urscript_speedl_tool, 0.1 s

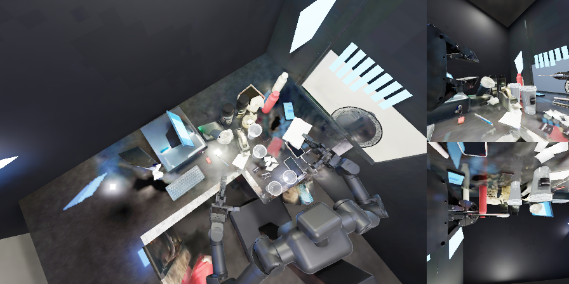R 595 1116 366, -72 -5 69, 1 -100 -6, 7. L 65 1104 94, 16 -15 98, -4 99 16, 46. Camera 1325, 0 96 28, 100 0 0

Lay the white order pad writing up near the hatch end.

speedl(in_tool([-0.166, -0.079, -0.214, 0.03, -0.33, -0.03]), a=5) # right
rq_move(255) # right
speedl(in_tool([-0.007, 0.009, -0.008, -0.01, -0.03, 0.00]), a=5) # left
rq_move(136) # left
